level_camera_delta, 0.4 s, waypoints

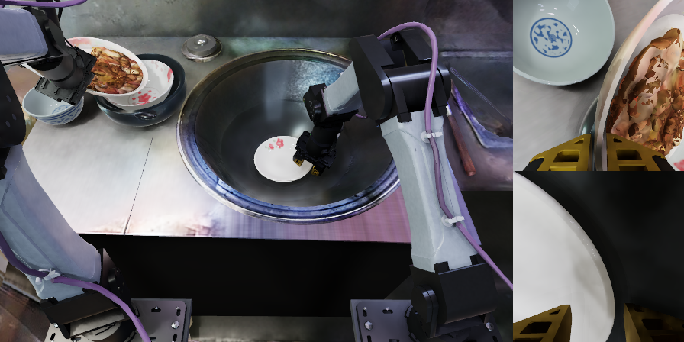R 127 720 537, -15 99 8, 84 17 -51, 30. L -366 441 538, -24 79 56, 44 -42 79, 5. Camera 559, -1 81 59, 100 2 0

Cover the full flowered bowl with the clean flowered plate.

R499509502500499500499 L501481493502498524495
